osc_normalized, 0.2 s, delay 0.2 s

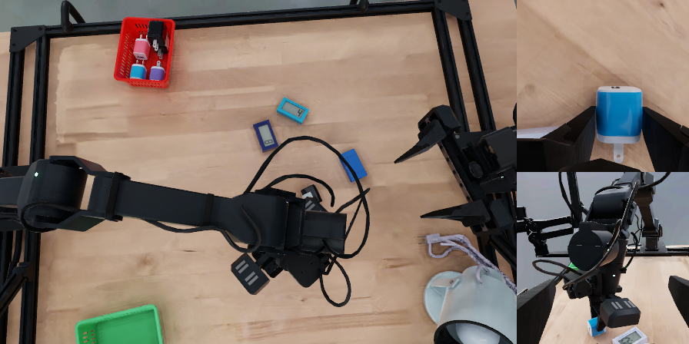R -58 -226 220, -25 97 2, 96 25 -8, 80. L -138 -50 28, -24 -16 -96, -60 80 2, 30. Camera -129 1 722, 21 -2 -98, -8 -100 0

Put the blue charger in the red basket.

[0.000, 0.000, 0.000, 0.000, 0.000, 0.000, -1.00, 0.001, 0.000, 0.066, 0.006, 0.001, 0.009, 1.00]
